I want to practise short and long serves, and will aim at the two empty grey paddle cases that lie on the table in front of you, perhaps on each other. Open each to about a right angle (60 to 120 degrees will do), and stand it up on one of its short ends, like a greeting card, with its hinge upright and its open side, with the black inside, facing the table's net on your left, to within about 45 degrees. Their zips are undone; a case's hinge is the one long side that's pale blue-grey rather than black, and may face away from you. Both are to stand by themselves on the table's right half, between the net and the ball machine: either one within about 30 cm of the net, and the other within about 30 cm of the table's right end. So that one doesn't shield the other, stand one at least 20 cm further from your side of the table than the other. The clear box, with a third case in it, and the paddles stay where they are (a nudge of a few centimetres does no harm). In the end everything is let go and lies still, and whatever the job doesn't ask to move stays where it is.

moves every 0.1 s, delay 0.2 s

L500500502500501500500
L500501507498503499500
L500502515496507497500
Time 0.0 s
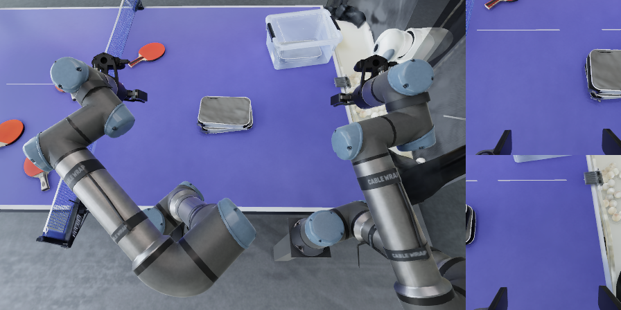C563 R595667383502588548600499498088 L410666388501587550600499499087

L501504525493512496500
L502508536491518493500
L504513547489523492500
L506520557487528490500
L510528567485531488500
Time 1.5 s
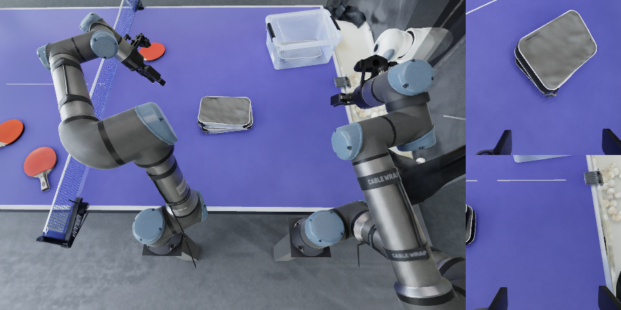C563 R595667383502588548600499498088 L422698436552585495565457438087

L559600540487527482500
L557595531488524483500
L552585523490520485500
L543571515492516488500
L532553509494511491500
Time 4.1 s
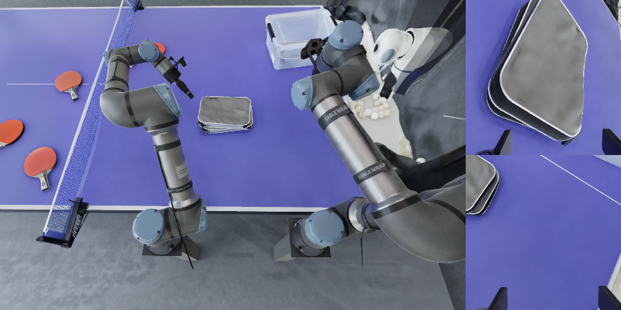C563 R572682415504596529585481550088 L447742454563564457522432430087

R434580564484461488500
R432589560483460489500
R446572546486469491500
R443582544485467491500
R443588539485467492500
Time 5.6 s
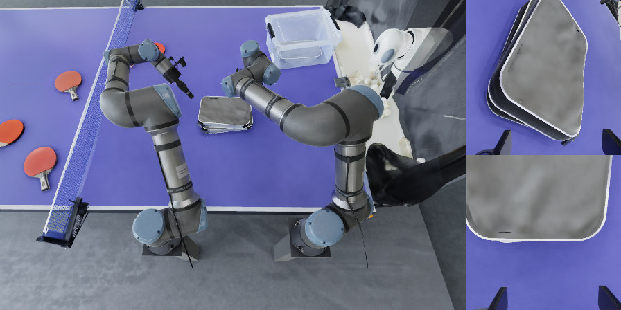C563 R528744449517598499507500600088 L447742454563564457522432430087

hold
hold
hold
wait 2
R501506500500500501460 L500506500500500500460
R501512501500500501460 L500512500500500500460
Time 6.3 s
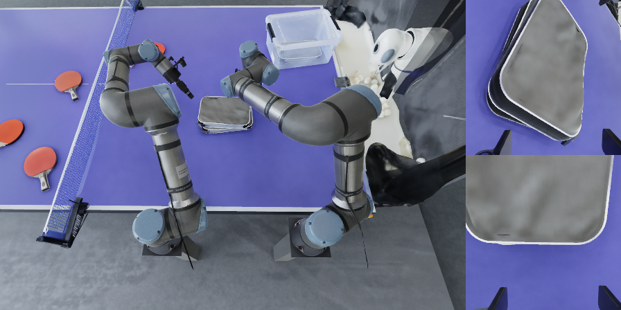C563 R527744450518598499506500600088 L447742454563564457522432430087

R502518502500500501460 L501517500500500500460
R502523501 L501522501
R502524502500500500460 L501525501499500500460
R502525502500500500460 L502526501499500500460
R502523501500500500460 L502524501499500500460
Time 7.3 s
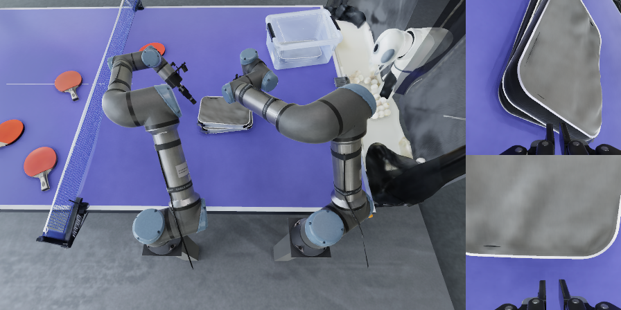C563 R527754451517599499506500600012 L447752455563564457522432430009

R491520501500500500495 L511522499
R487515501 L515516498
R484510501 L518511498
R487503501503500500500 L515504498502500499500
R489496501506500500500 L512498498505500499500
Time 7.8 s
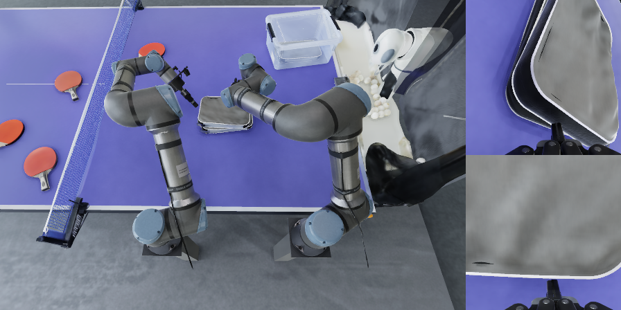C563 R526760451517599499506500600001 L449758455563565457522432430000

R493490501511500499500 L508491498510500498500
R494485500515500499500 L507485498514500498500
R492484500516499507500 L506484498515500498500
R490485500516498516500 L505485498514500498500
R490487500515496523500 L505487498512500498500
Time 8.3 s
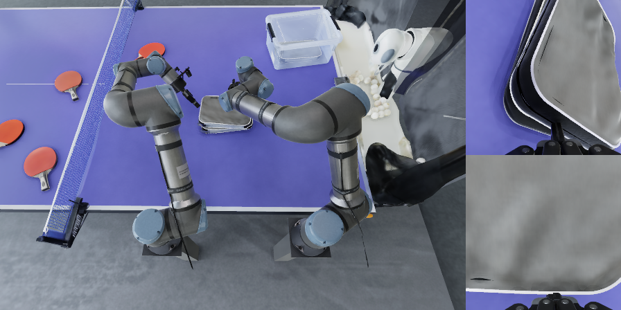C563 R524760451519598506506493600001 L451757454563567462522437425000

R489489500514495528500 L505488498511500498500
R490489499513494530500 L505489497509500498500
R490489499511493531500 L505489497508500498500
R490489498509492532500 L505489497505500498500
R490488498507492532500 L505490496503500498500
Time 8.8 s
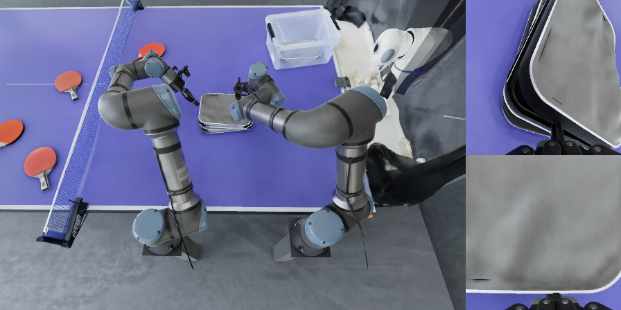C563 R523757451500598519506481598001 L451754454564571470522447418000

R490488498506492533500 L505490497
R491488498505491533500 L505490497
R491488499504491533500 L505490498
R491489499504491532500 L505490498
R491489499503491532500 L504490499
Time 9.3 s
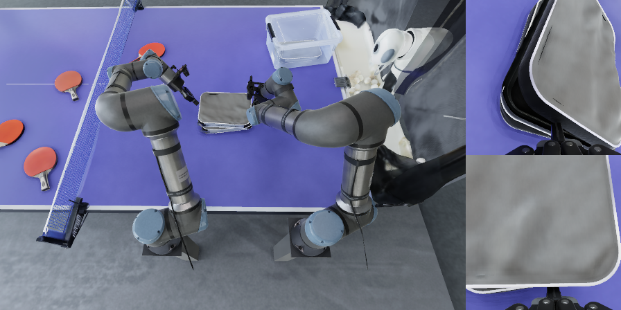C563 R522755451467591525507476597001 L451751453564572474521450416000

R492488499503491532500 L504489500
R492489498503491532500 L504489500
R498491499503492531500 L500490501
R498490499504492531500 L500490501
R498490500504492531500 L500491501
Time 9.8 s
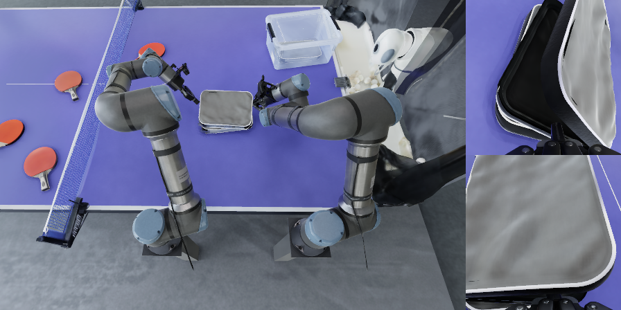C563 R519752451434572521506476597001 L452748453565571473521450416000

R495489501503494524500 L499488500
R492489501502496516500 L499486500
R492491502501498509500 L499486500
R492493502500499505500 L498487501
R492495502 L498489501
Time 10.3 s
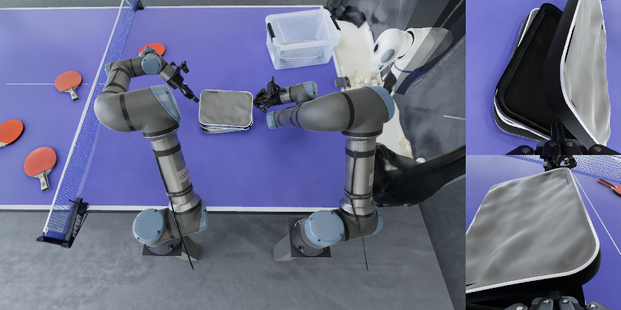C563 R517749451416551518506476597001 L452745453565571473521450416000

R493496501 L498492501
R495497501 L498493501500500500540
R497498500 L497495501500500500540
L497495501500500500540
L496496500500500500540
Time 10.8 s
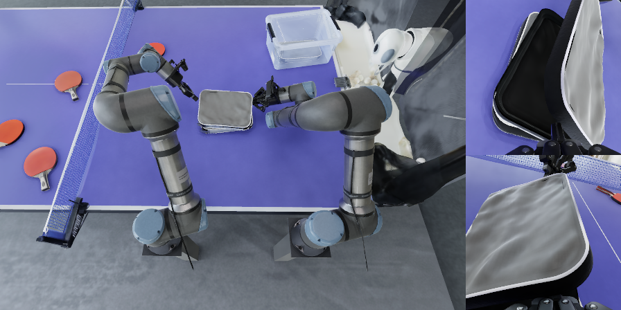C563 R515747451414548517506476597001 L451742453565571473521450416000

L496496500500500500540
L496496500500500500538
L497497501500500500526
L497497501500500500525
L497497501501500500514
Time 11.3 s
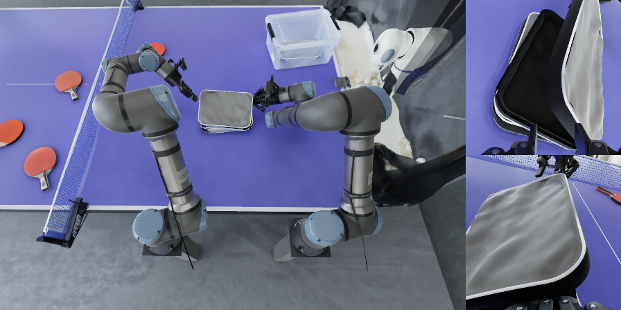C563 R515747451414548517506476597001 L450741453565571473521450416046

L497497501
L496497501
L496497501
L496497500
L497497500
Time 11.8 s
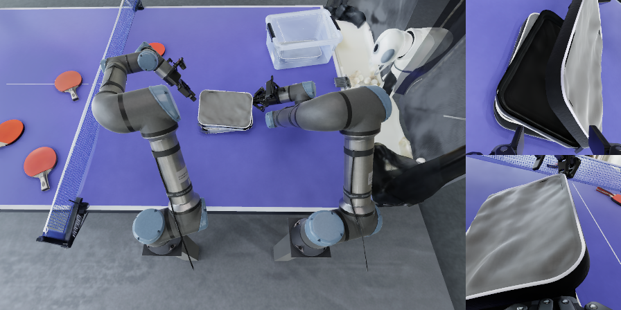C563 R515747451414548517506476597001 L449740453565571474521450416066

L498497500
L499498500
hold
hold
hold
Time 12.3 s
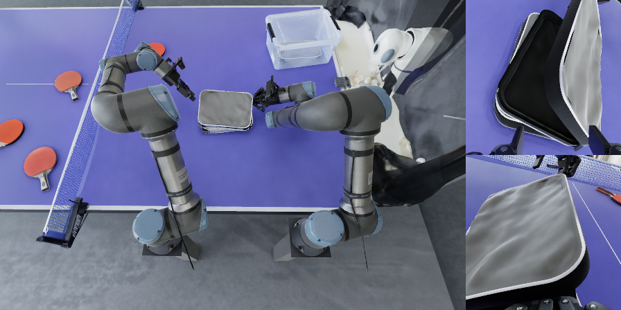C563 R515747451414548517506476597001 L449739453565571474521450416066

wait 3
L501503496496501498500
L502506492493501496500
L503509488488502494500
L503512485485503492500
L504512484481503489500
L505511483479504487500
L507510485477504486500
L508508486475504485500
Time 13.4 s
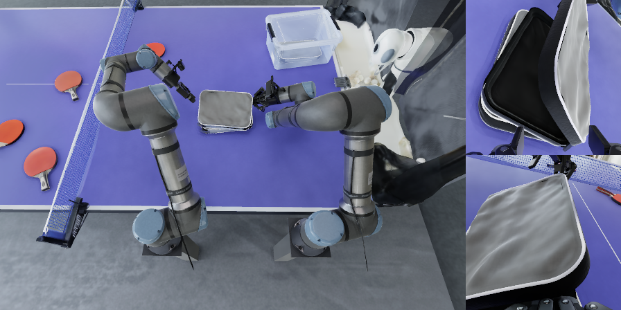C563 R515747451414548517506476597001 L449741449569563464515439422066

L510506489475505485500
L511504491474505484500
L514503493480504488500
L517503494486503491500
L519503495491501495491
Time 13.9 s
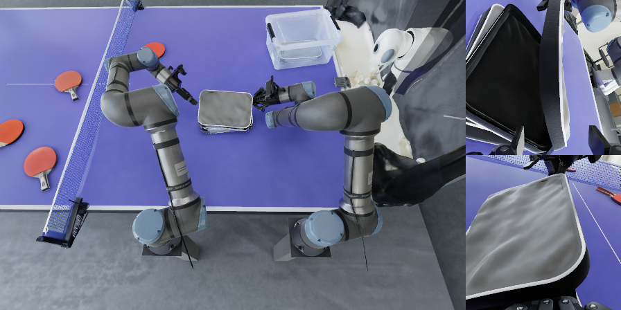C563 R515747451414548517506476597001 L451743446575543449502423437066

L521503496495500497491
L522502496497500499473
L522502496499500499474
L517502497499500500460
L512500498500500500460
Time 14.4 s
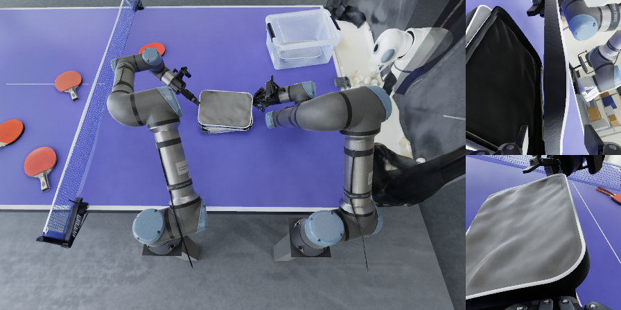C563 R515747451414548517506476597001 L456743445576531444494416446058

L507499499500500500460
L504498499500500500461
L503497499500500500474
L502496499499500500483
R506499500 L503491499498500501485
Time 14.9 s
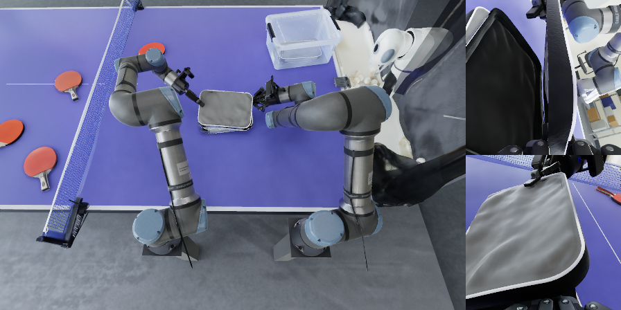C563 R515747451414548517506476597001 L460743444576531443494416446016

R512498499 L504486499496499503486
R517497498 L504481499494499504486
R515497498 L504484499495499504490
R516497498 L503482499495499505490
R517497499 L503481499495499506490
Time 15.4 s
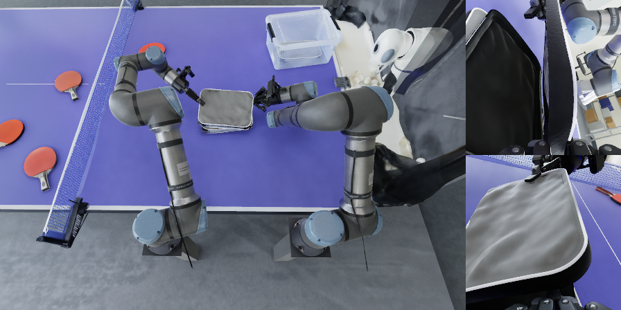C563 R517747451414548517506476597001 L461741444576531443496415448014

R518497499 L503480499495498506490
R518498499498500499500 L502478499494497507490
R518498499495500498500 L502477499494497508490
R517499499493501497500 L502477498494496509490
R517499500490501497500 L501477498494496509490
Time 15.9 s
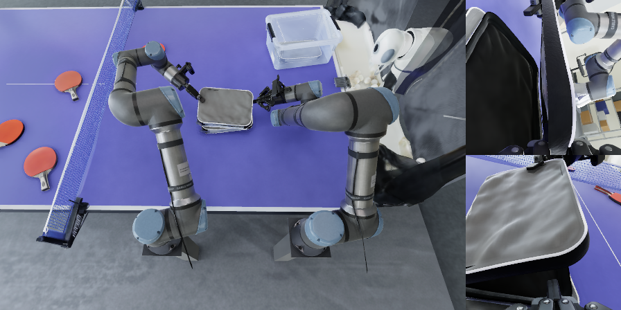C563 R522746451414548517506476597001 L461734444575532442502411454015

R517499501489501496500 L501477498494495510490
R517500502487501496500 L501477498494495510490
R516501503486501495500 L500477498494494510490
R514501503486501495500 L500477498494493511490
R513501503486501495500 L499477498494493511490
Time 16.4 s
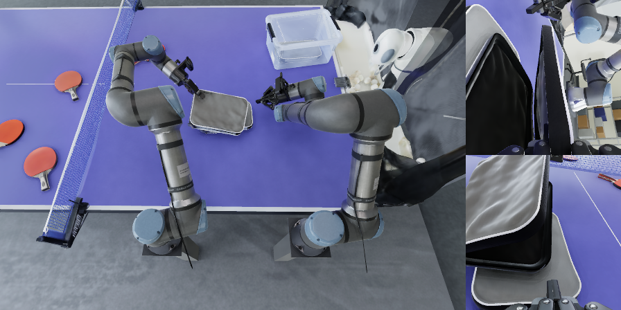C563 R527746451416552513506485599001 L462728443575535444511409459014

R510502503486501495500 L498477498494492511490
R509502503486501495500 L498478499494491512490
R507502504485501495500 L497478499494490512490
R506503504485500495500 L497478498494490512490
R504503504485500495500 L496478498493489512490
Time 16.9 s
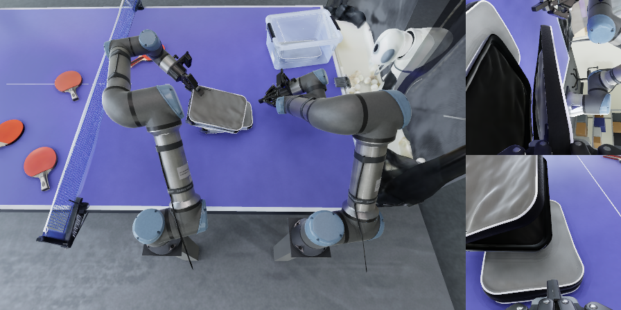C563 R531747452419559505506501600001 L461720443575540447526409467013

R503503503485500496500 L496478498493489513490
R502504503485501495500 L496478498493488513490
R500505503485501495500 L495478498493488513490
R499505503485501495500 L495478498493487513490
R498505502485501495500 L495478498492487513490
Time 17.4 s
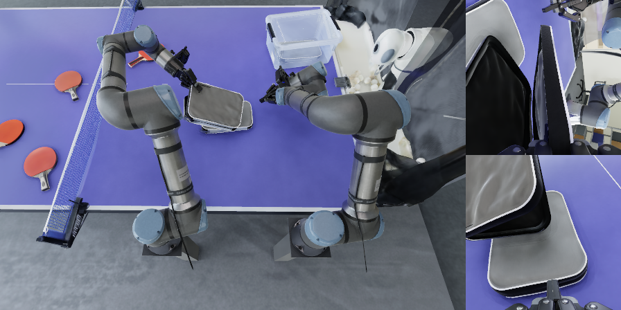C563 R532748453423563496507516599001 L460713442574547452541412477013

R498505502485501495500 L494478498492486513490
R497505502485501495500 L494478498492485513490
R497504501485501495500 L493478498492485513490
R496504501485501495500 L493479498491484513490
R496504501485501495500 L492479498491484513490
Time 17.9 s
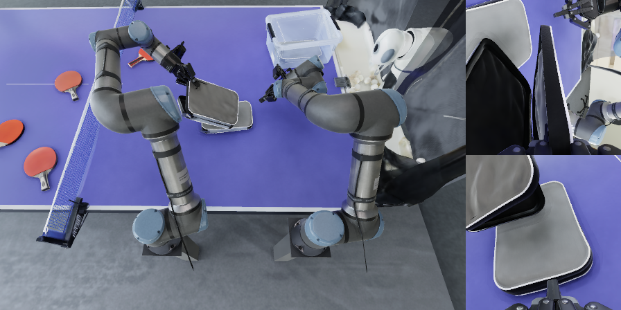C563 R532749454426566487510530595001 L458707442574553458555417491013

R496504501485501495500 L492479498491483514490
R495504501485501495500 L492479498491483514490
R496504501485501495500 L492480497491483513490
R496503500488500496500 L493485498493487510490
R497503500489500497500 L493486498493487509490
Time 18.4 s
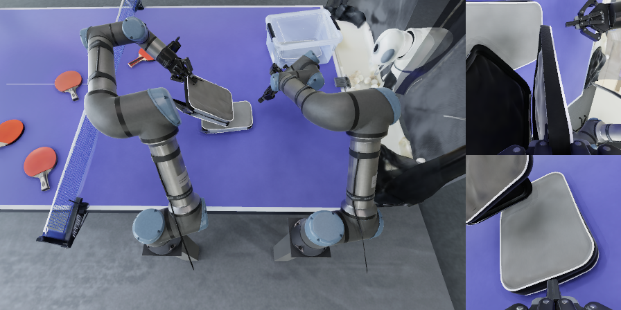C563 R531749455429567478512542590001 L456701441573559465565424507013

R497502500490500497500 L493487498493488509490
R497502500491500497500 L494488498493488508490
R498502500491501497500 L494488498493488508490
R498502500491501497500 L494489498493488508490
R498502500491501497500 L494489498494489507490
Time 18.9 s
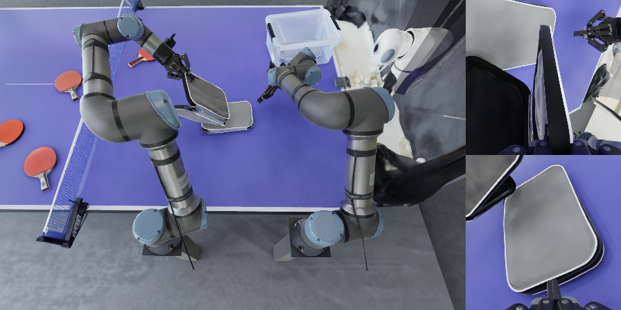C563 R530750455432567470515553584001 L454695440571564471571433524013

R498502500492500497500 L495490499494490506490
R498502499493500498500 L495491499495491506490
R499502499493500498500 L496492499495492505490
R499502499494500498500 L496493499495492505490
R499502500494500498500 L496494499496493505490
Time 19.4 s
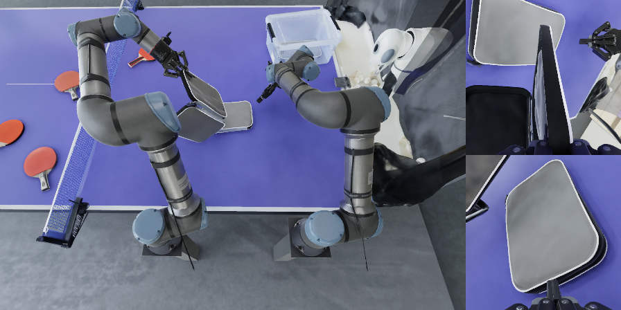C563 R529750455434566465517559579001 L452692440569568474572440536012

R499502500495500498500 L496495499496493504490
R499501500495500498500 L497495499497494504490
R499501500496500499500 L497496499497495503490
R499501500497500499500 L498497499497495503490
R499501500497500499500 L498497499497496502490
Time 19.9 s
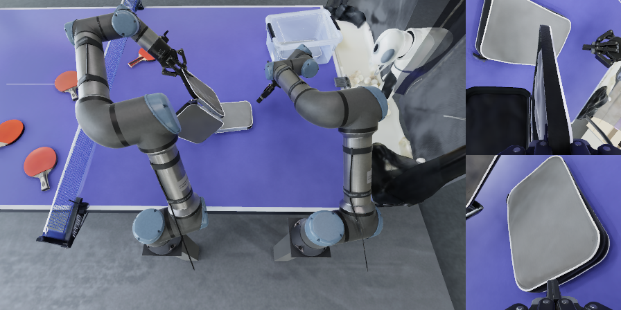C563 R529750455436566461518563576001 L451690440568570476572445543012

R499502500497501499500 L498498499497496502490
R500502500497501499500 L498498499498496502490
R500501500497500499500 L498497499498496502490
L498497499498496502490
R500500499498500499500 L498497499498496502490
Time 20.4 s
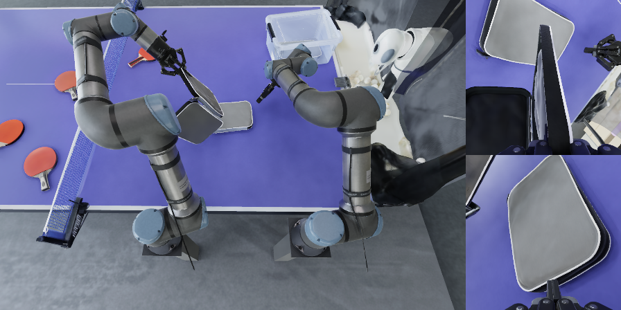C563 R529750455436565459519565573001 L450688440567571477571448548012

L498498499498496502490
R500500500498500499500 L498498500498496502490
L498498500497496502490
R500500500498500499500 L498498500497496502490
L498498499498497502490
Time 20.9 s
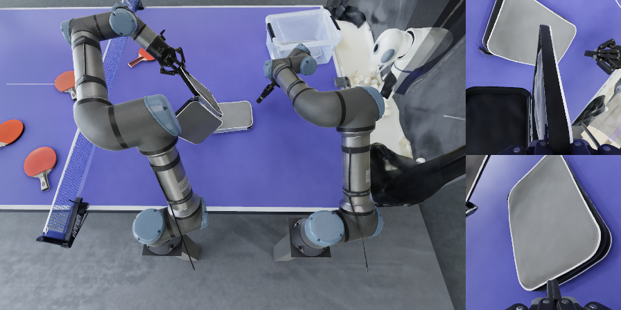C563 R529751454437565457520567572001 L450687439566572479570451552012

L498498500
hold
hold
hold
hold
